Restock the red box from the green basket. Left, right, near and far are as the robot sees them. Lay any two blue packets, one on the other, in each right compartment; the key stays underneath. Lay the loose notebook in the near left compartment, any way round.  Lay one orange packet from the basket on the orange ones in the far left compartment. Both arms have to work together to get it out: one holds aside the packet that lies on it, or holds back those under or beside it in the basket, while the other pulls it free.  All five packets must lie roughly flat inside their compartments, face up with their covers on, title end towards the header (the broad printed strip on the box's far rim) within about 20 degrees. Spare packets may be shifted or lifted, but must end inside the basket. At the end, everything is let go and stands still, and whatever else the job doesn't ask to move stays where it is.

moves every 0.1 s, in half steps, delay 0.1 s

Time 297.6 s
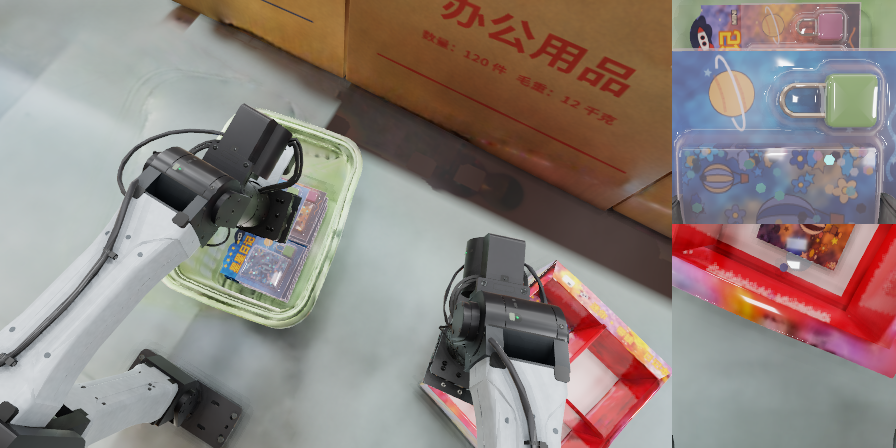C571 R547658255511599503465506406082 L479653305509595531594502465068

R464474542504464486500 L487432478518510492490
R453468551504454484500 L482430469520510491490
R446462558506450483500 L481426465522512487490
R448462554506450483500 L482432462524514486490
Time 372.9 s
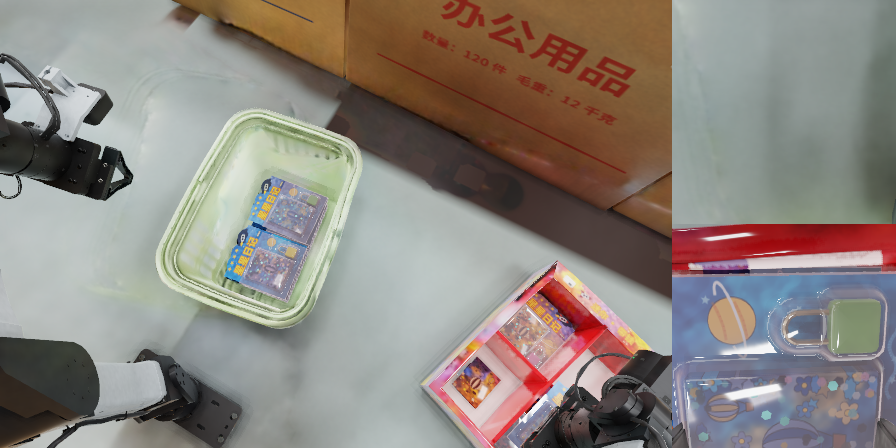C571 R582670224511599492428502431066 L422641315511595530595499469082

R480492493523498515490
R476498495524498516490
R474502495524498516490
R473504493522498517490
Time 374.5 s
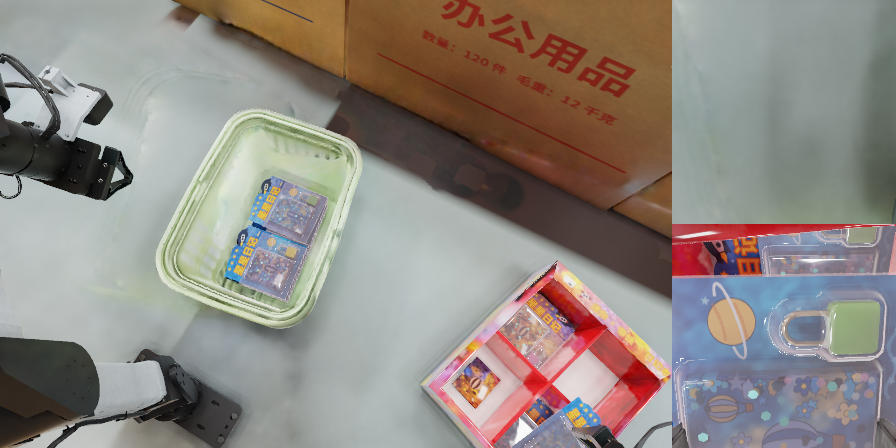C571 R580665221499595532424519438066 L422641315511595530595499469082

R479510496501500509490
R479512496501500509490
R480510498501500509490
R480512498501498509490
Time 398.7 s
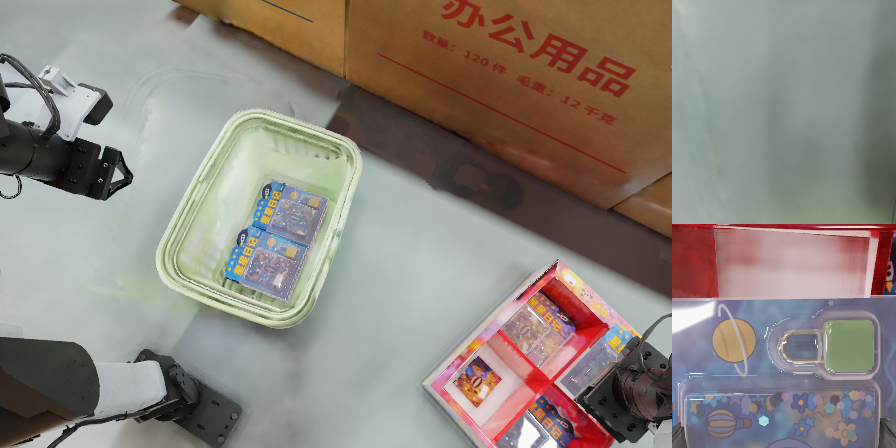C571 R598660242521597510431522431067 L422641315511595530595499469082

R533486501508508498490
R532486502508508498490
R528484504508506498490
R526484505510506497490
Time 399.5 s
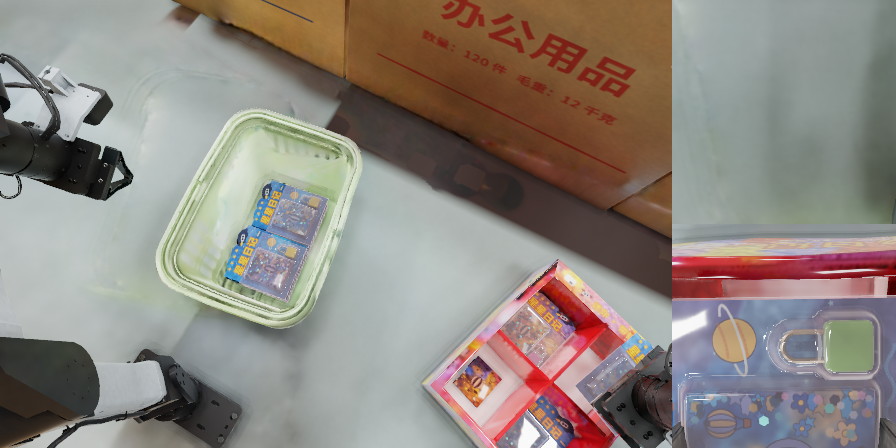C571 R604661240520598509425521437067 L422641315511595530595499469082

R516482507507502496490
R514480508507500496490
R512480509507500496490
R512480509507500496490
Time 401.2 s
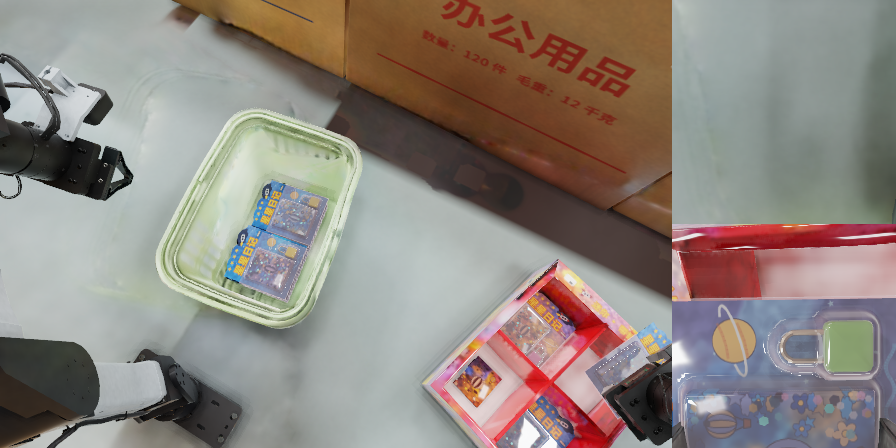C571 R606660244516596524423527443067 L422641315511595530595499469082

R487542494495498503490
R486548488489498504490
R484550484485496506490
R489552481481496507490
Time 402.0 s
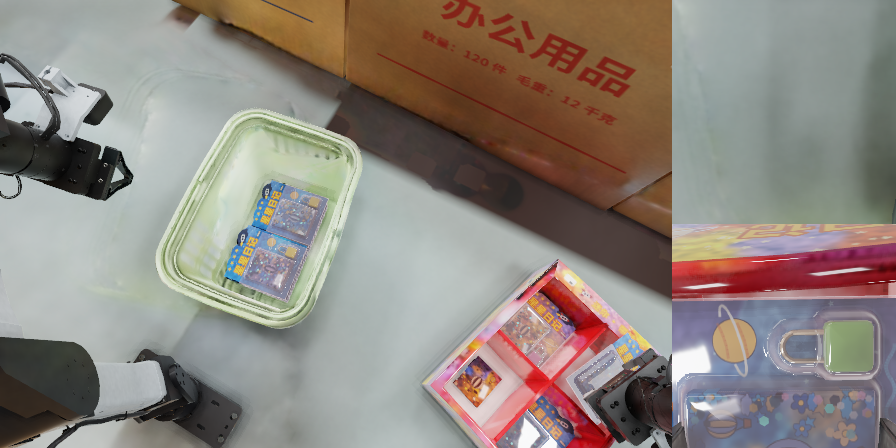C571 R605672241509598515421516441067 L422641315511595530595499469082

R497530490477490504490
R499522494476490503490
R499518494478490502490
R495518491476492503490
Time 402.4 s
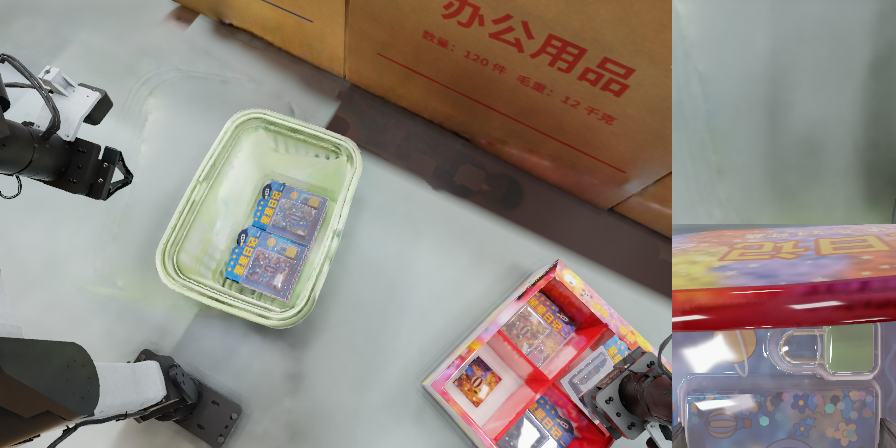C571 R605676241506599509422510438067 L422641315511595530595499469082

R493518488476492503490
R491518489476492503490
R492516491476492503490
R492516491476492503490
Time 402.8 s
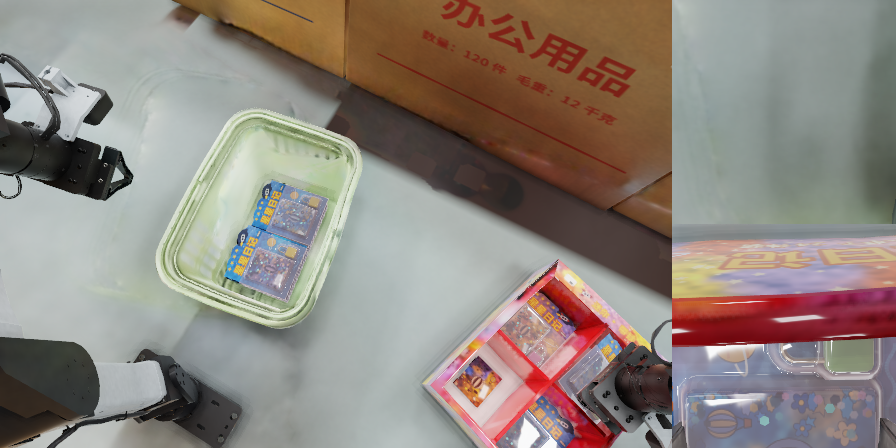C571 R605679241504600500424503436067 L422641315511595530595499469082

R492516491474494504490
R492516491474494504490
R492516491474494504490
R490518492476496503490
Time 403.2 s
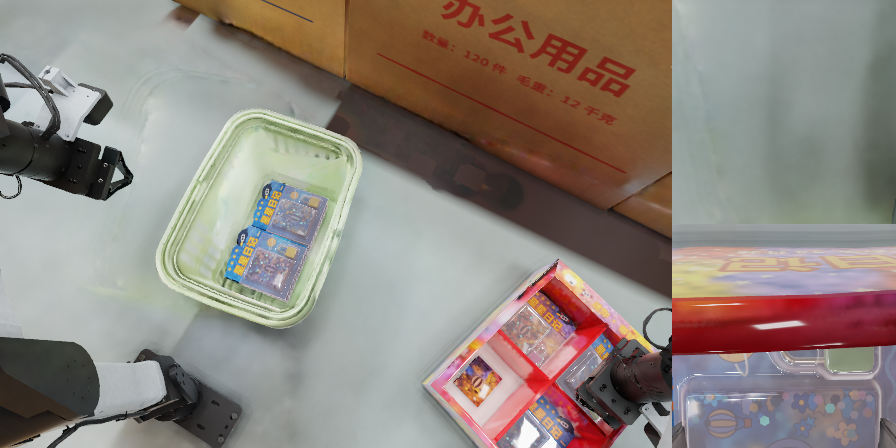C571 R606681242503600491426496433067 L422641315511595530595499469082

R490518492476496503490
R491520493476496503490
R493518492476496503490
R492514491479498501490
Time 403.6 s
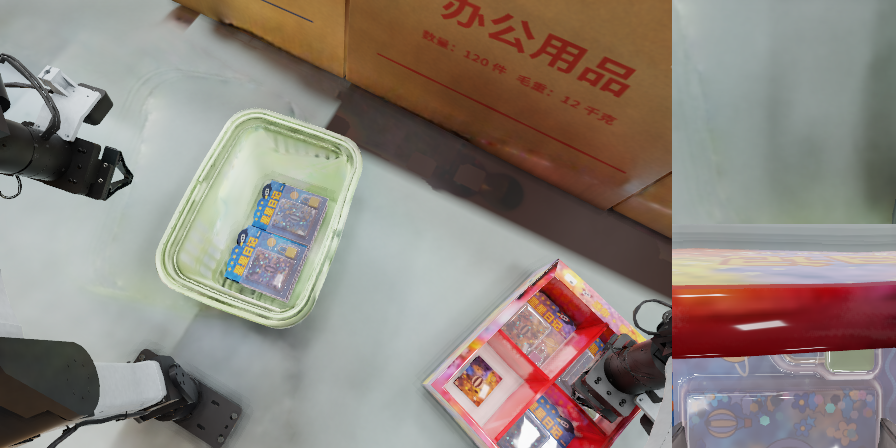C571 R606684242501599485427491433067 L422641315511595530595499469082

R492512491481498500490
R493512492481498500490
R493510492484496500490
R492512495487496501490
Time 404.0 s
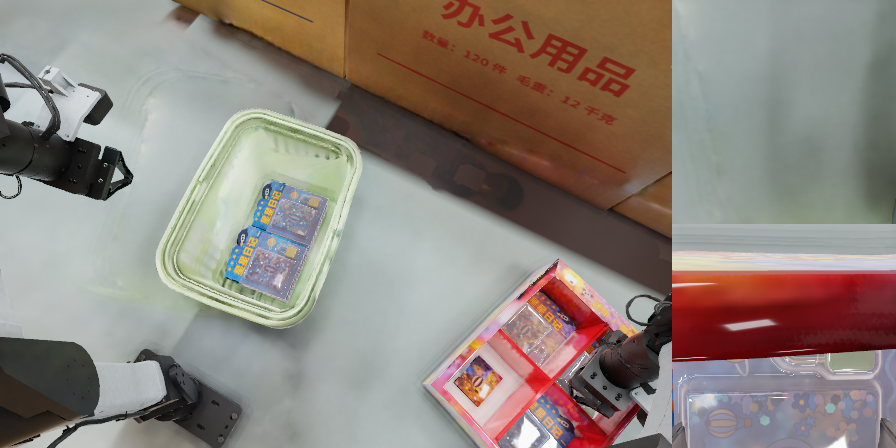C571 R606686242501598479427487433067 L422641315511595530595499469082

R492510498489496502490
R494508497489496502490
R494506497491498501490
R492504495490498499490
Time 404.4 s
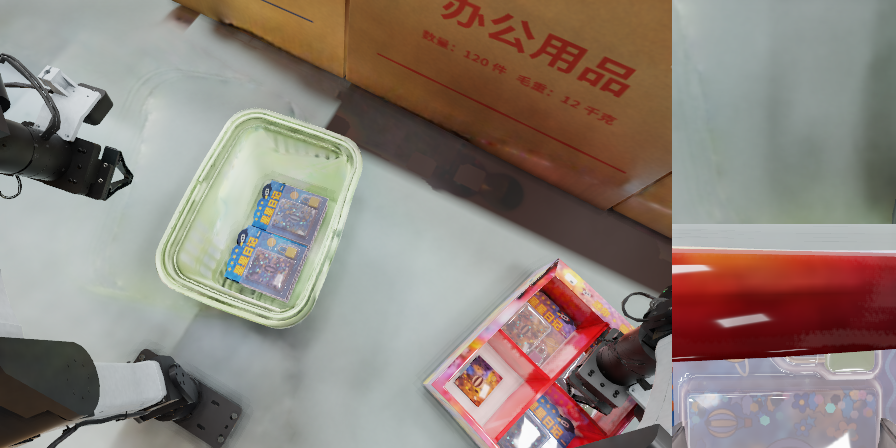C571 R605687243500597478428485433067 L422641315511595530595499469082

R492502495490498499490
R494502494492498498490
R494502494493498500490
R494502494493498500490
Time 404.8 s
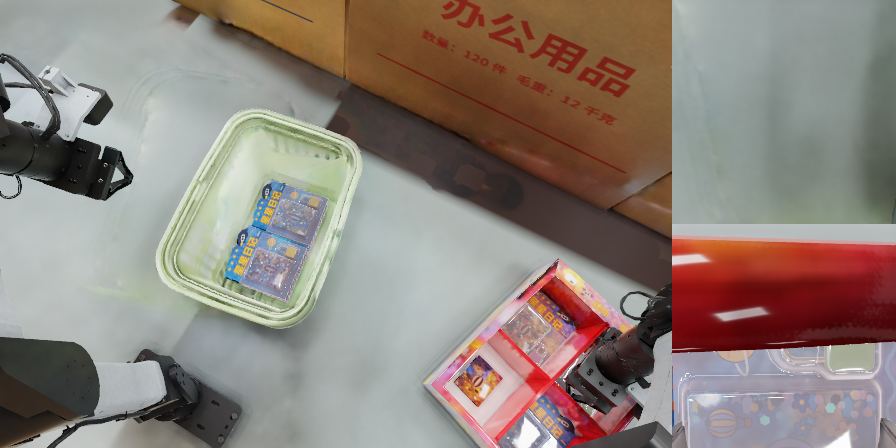C571 R605687243501597477428485433067 L422641315511595530595499469082

R494502494494498501490
R494502494
R494500494
R497498495
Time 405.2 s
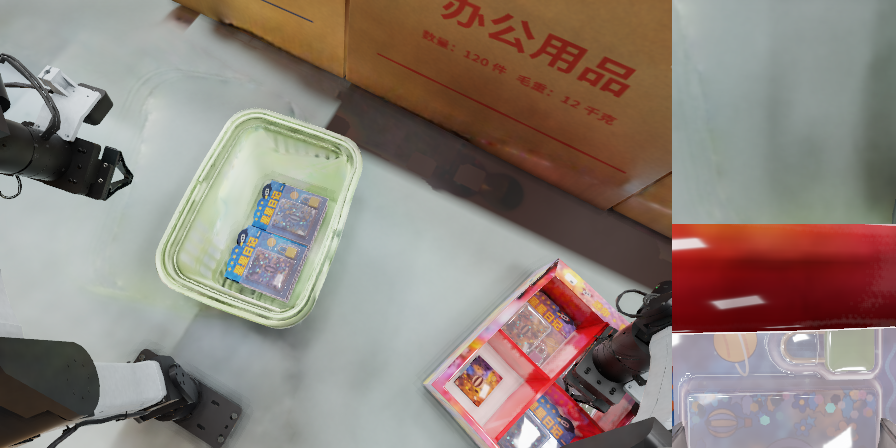C571 R605688243502597475428484432067 L422641315511595530595499469082

R498498497
hold
hold
hold
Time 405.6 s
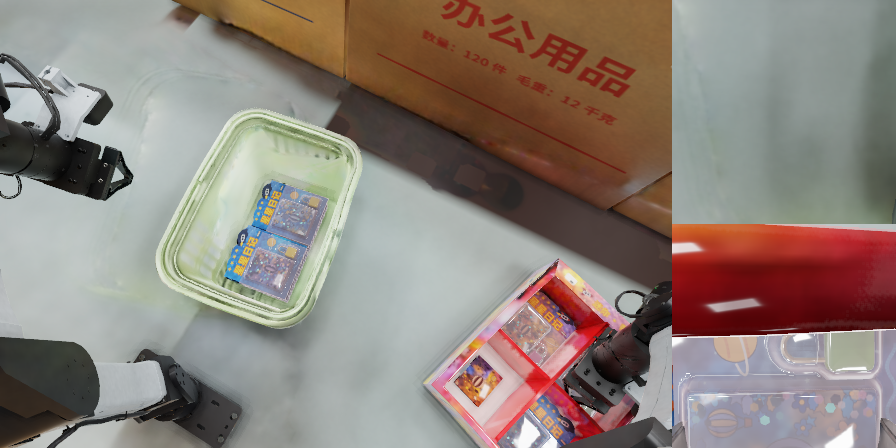C571 R605687242501596474428482432067 L422641315511595530595499469082

hold
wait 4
R500500500500500500514
R500500500500500500508
hold
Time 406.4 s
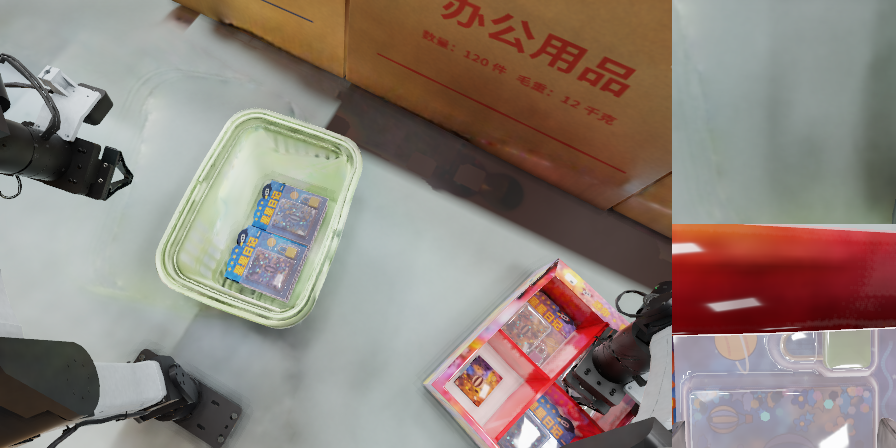C571 R605687242501596474428482432073 L422641315511595530595499469082

hold
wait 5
R507488496508498502500
R514476492517494506500
R510448494524490505500
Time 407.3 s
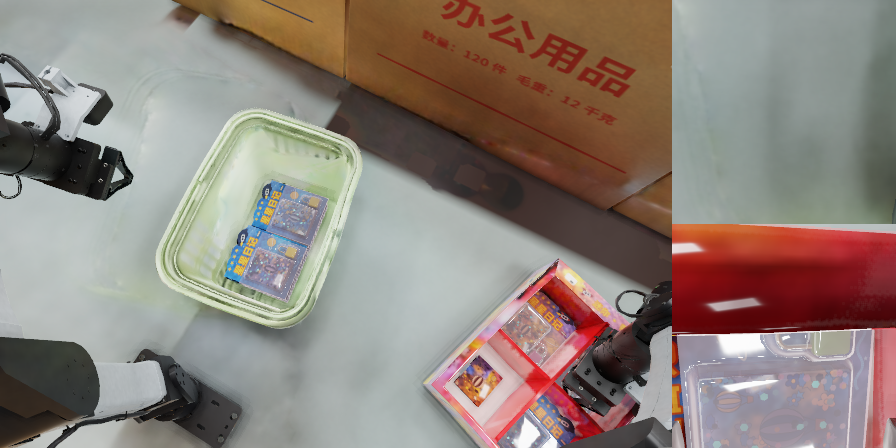C571 R605687242501597474429482432075 L422641315511595530595499469082

R508420498529490502500
R491394512526484496500
R475382524522480494500
R457388533517474493508
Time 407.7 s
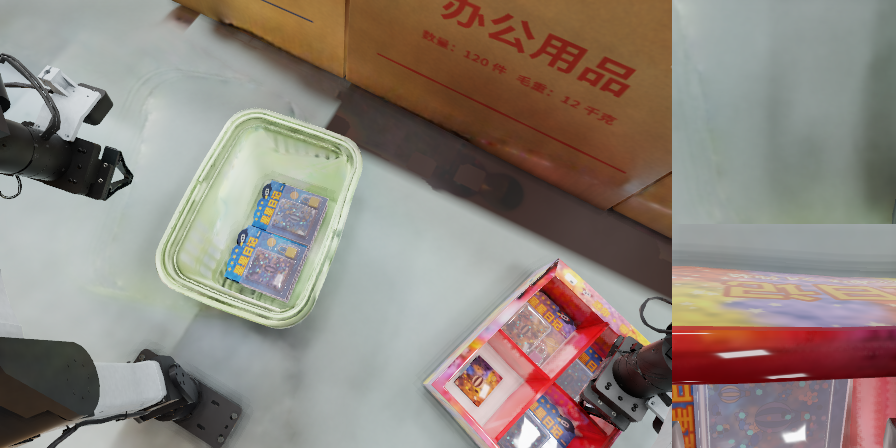C571 R607677240501599484432489427075 L422641315511595530595499469082

R441398537514468492508
R421408547513462490505
R412412552513458487500
R410428548512458488500
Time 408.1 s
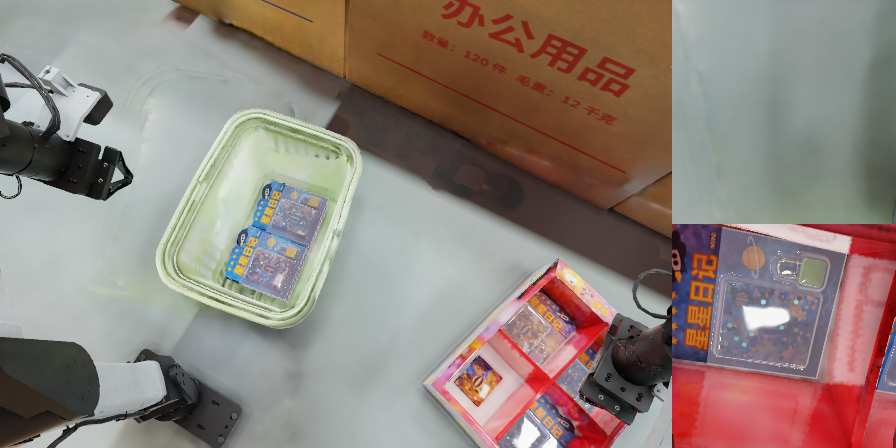C571 R597663248509599490446496416082 L422641315511595530595499469082

R412444540507460489500
R428462528504468491500
R432468526504470491500
R430468527505470488500
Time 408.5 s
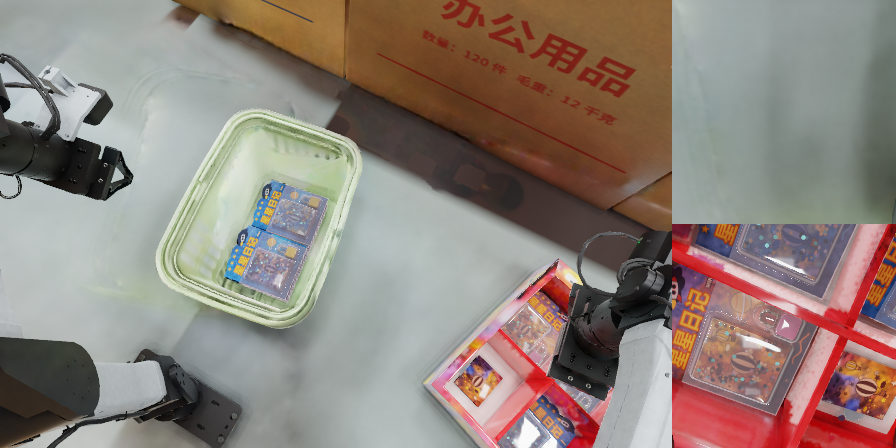C571 R584656256514599495463500407082 L422641315511595530595499469082

R434468525506470490500
R430466527507468489500
R431466529506468487500
R436470526505470488500
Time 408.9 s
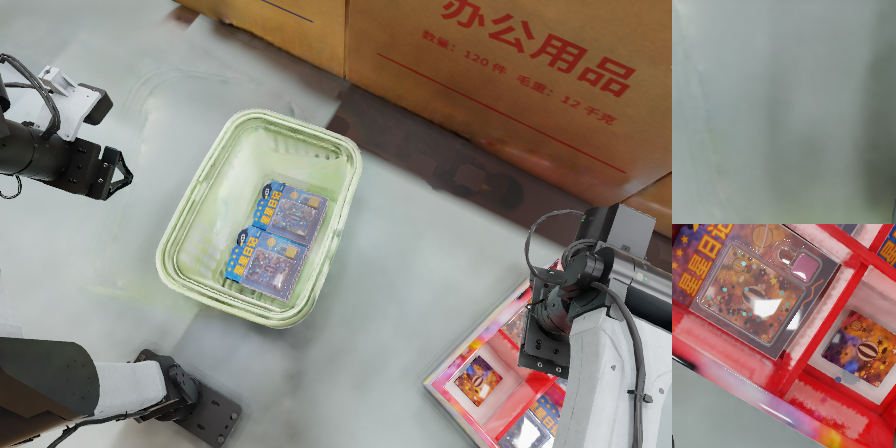C571 R574653261518598498477503403082 L422641315511595530595499469082

R433470528506468490500
R434466530507468489500
R438462529509470488500
R437456535512468488500
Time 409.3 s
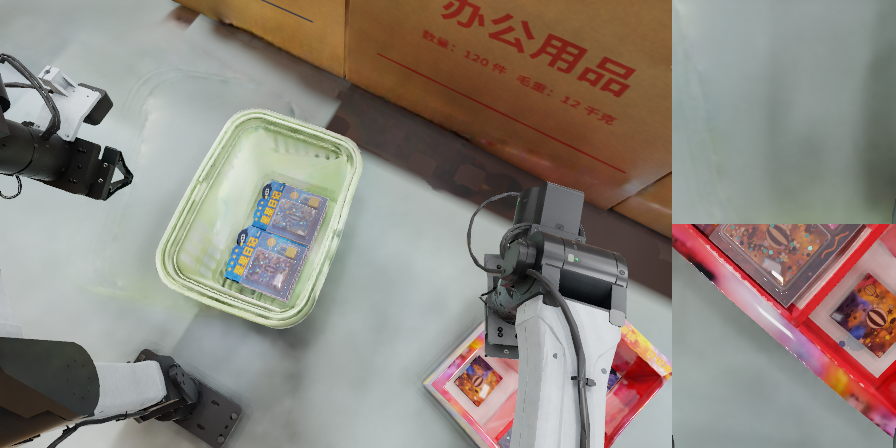C571 R561651266522598501497501400082 L422641315511595530595499469082

R436452538513468487500
R440454536513470487500
R436458538512468488500
R435462539512466488500
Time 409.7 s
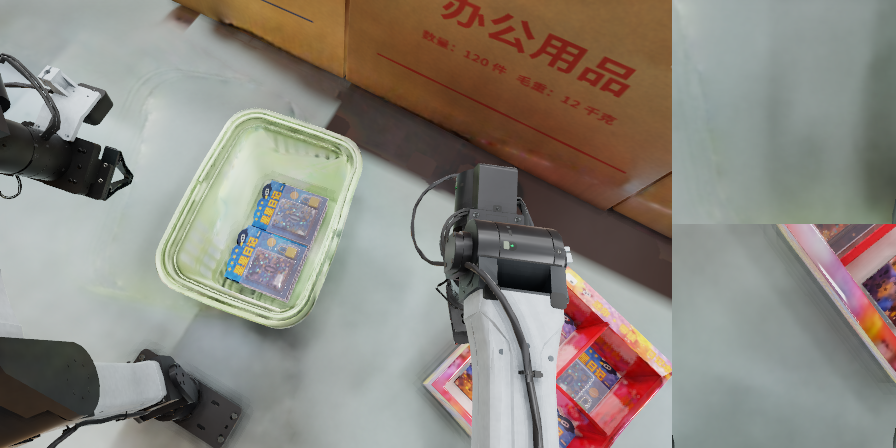C571 R550646272526596508514504401082 L422641315511595530595499469082

R441466537510468489500
R437472539508466490500
R435476543506466490500
R438478541506468490500
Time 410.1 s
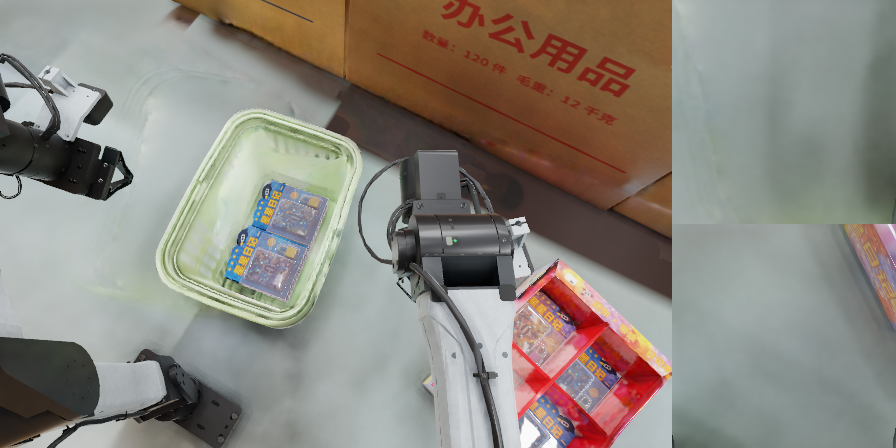C571 R539642278527595516532507405082 L422641315511595530595499469082

R435478543506466490500
R434478541506466490500
R438478541507468491500
R434478541507466491500
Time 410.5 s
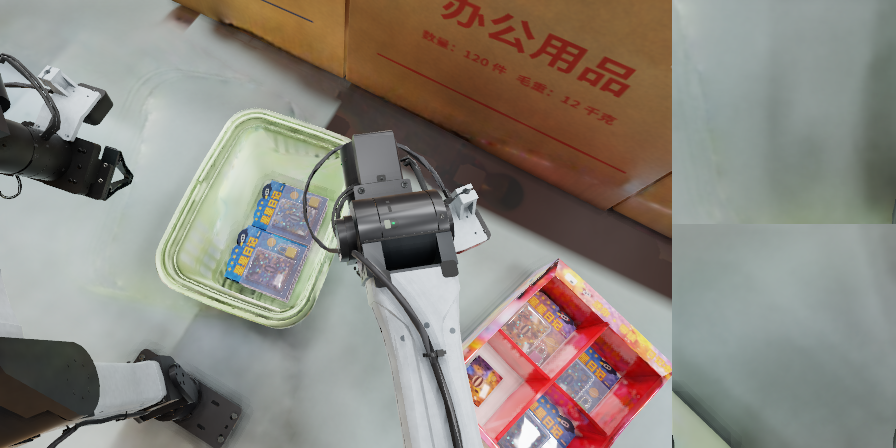C571 R527639284528594522548506413082 L422641315511595530595499469082

R432480542507466491500
R436480540507468491500
R432484542507466491500
R430484543507464491500
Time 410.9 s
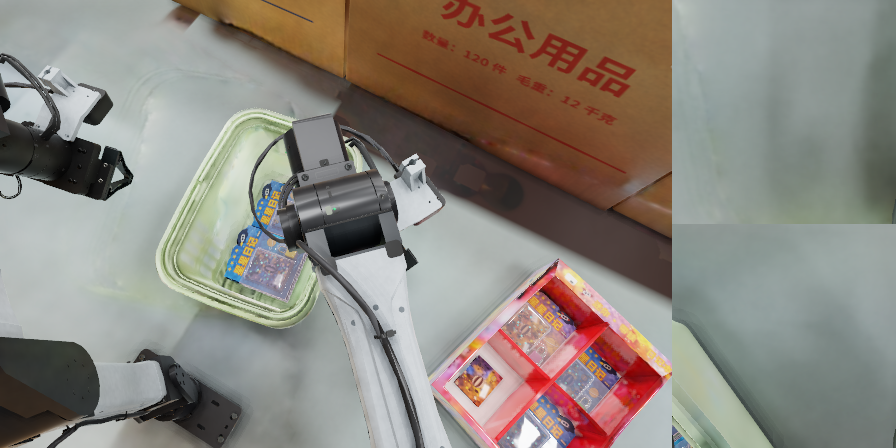C571 R517637290527592527561506421082 L422641315511595530595499469082

R442486539508470493500
R437490542510468494500
R433492544510468494500
R443492541511474496500
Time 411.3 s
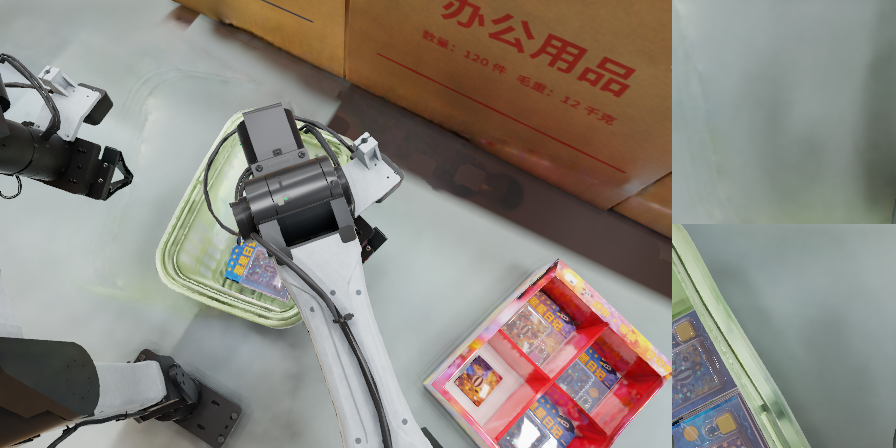C571 R508636295525591533572505431082 L422641315511595530595499469082

R437498547511472496500
R435504548512470497500
R429512553515468498500
R426520551515468498500
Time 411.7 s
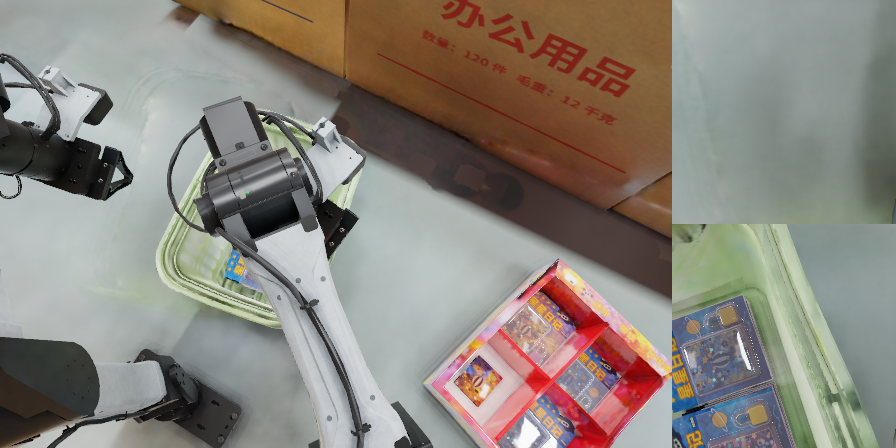C571 R497638301521590538583505444082 L422641315511595530595499469082

R432526550516472500500
R440532547514474501500
R458528539512482500500
R463522536513484502500
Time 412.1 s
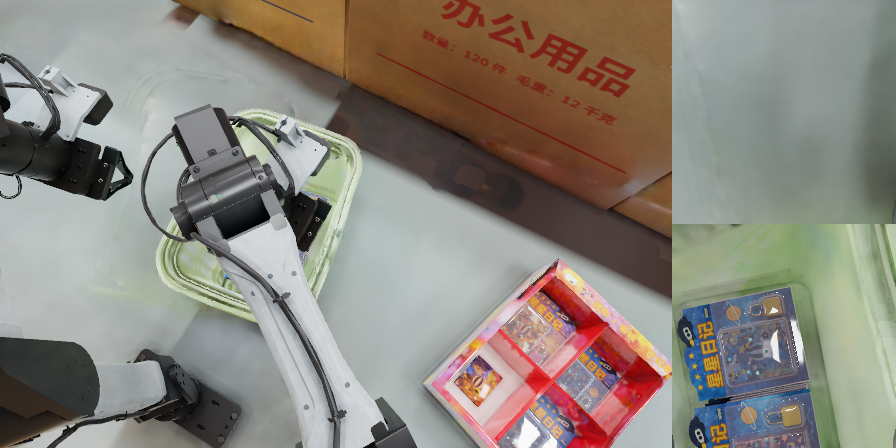C571 R490642305518589543589505454082 L422641315511595530595499469082

R463520531511486503500
R464520526511488503500
R466514525511488503500
R469514523509490504500
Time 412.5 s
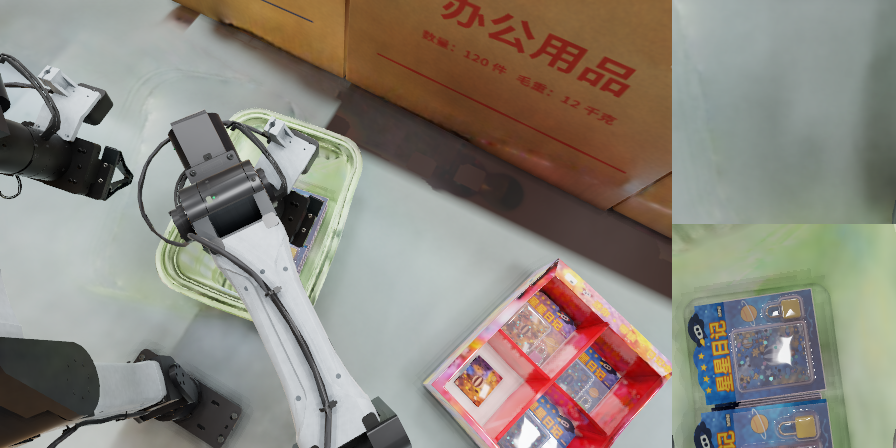C571 R487646307516588545591504459082 L422641315511595530595499469082

R474510522509490504500
R475510521509492504500
R477516516506492503500
R477516511504494502500
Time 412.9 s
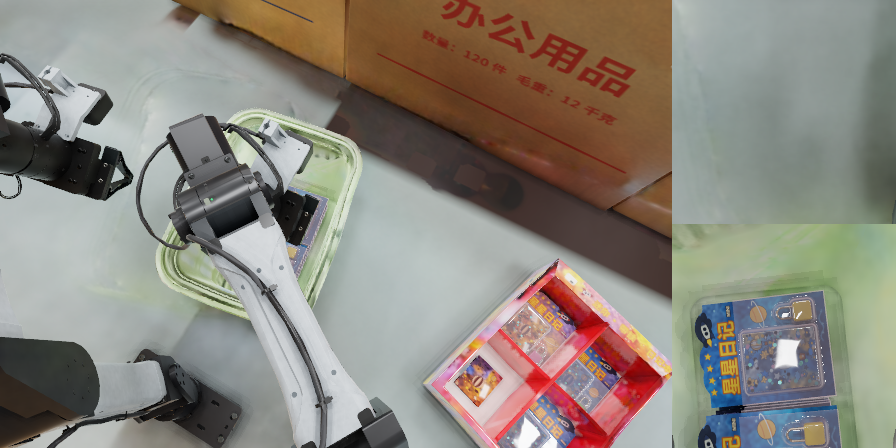C571 R486648308515588546592504461082 L422641315511595530595499469082

R478512510505494504500
R479508512506494503500
R481506511506496503500
R481502511506496503500
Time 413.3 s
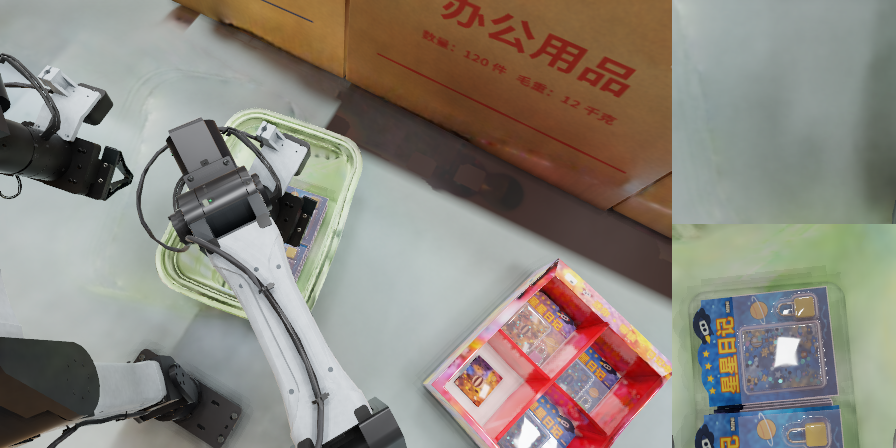C571 R485650308516588545592503461082 L422641315511595530595499469082

R482500513508496505500
R484500512508496505500
R487500510505498504500
R491496508505498504500
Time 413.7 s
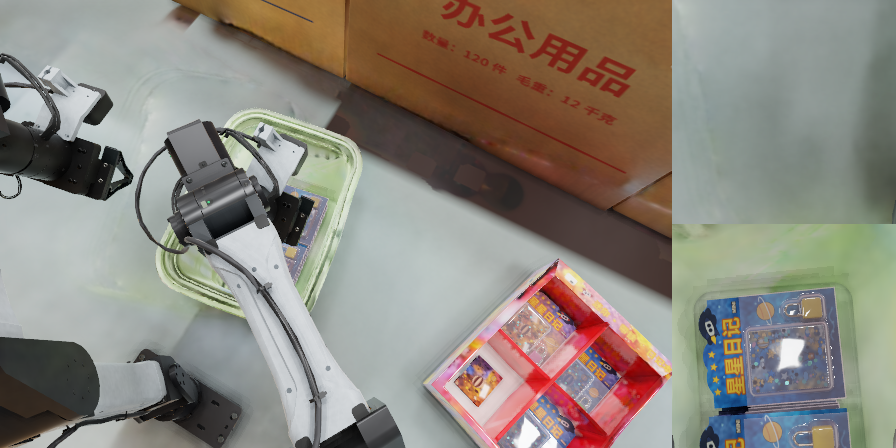C571 R484650308515588546593504462082 L422641315511595530595499469082

R492492507
R495492503
R497494499
R499496498
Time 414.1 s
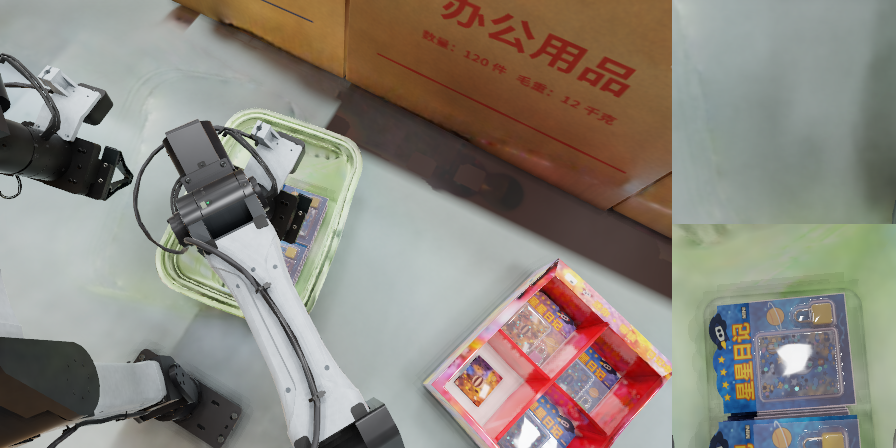C571 R483650310514587548593506463082 L422641315511595530595499469082

R498496497
R501496497
R501496497
R501496497
R501496497
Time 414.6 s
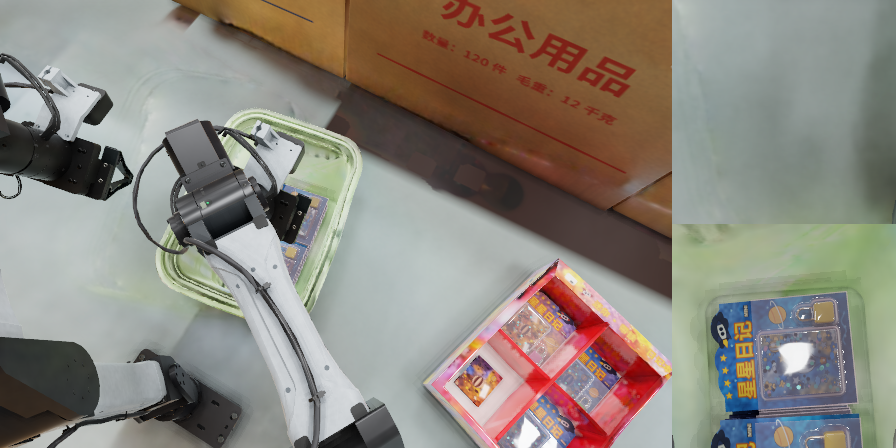C571 R483650309513587548593506463082 L422641315511595530595499469082

R502496499
R502496499
R502496499
R503512510500498500500
R504530519500496500500
R510552522494494497500
R515568521487492494500
R521574525484494493500
R524588525481494491500
